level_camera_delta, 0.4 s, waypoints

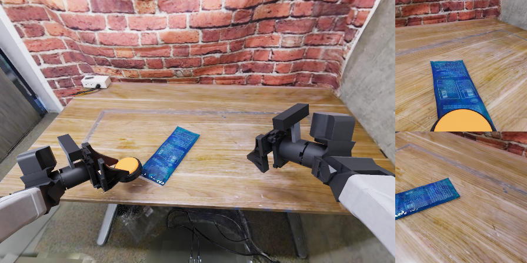R 180 433 328, -52 46 72, 81 1 58, 74. L -246 504 320, 70 25 67, 71 -14 -69, 66. Camera 616, 0 73 69, 100 0 0

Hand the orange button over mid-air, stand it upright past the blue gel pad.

R470520513507471508500 L556474529517527503459
